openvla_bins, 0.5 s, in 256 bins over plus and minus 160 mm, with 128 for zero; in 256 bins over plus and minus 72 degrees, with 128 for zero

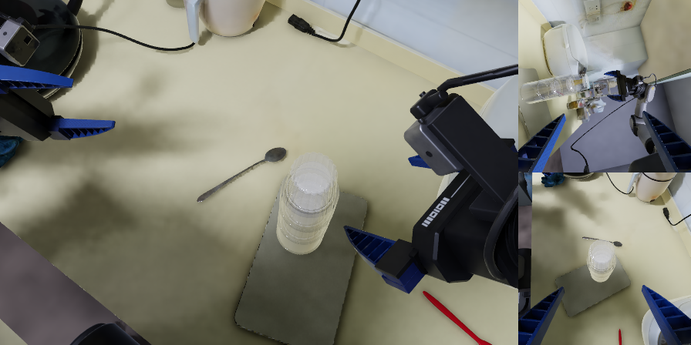R 133 27 428, -42 -9 90, 70 -66 26, 101. L -211 -77 510, 99 4 -12, -10 -32 -94, 102. Camera 717, 0 -45 -89

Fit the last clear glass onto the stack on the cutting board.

131 130 125 128 128 128 255 128 128 128 128 128 128 255
